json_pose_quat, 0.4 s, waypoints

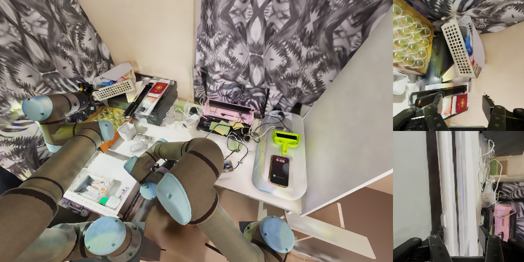R 416 87 47, 82 -32 -47, 44 -15 88, 50. L 550 460 384, 85 -6 -53, 53 -4 85, 61. Camera -100 -9 919, 63 -1 -77, -1 -100 1
{"right": {"position": [0.416, 0.087, 0.047], "rotation": [0.429, 0.703, 0.490, 0.286], "gripper": 0.050}, "left": {"position": [0.550, 0.460, 0.384], "rotation": [0.356, 0.640, 0.596, 0.330], "gripper": 0.061}}

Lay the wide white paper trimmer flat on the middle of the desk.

{"right": {"position": [0.411, 0.089, 0.041], "rotation": [0.351, 0.746, 0.513, 0.239]}, "left": {"gripper": 0.060}}
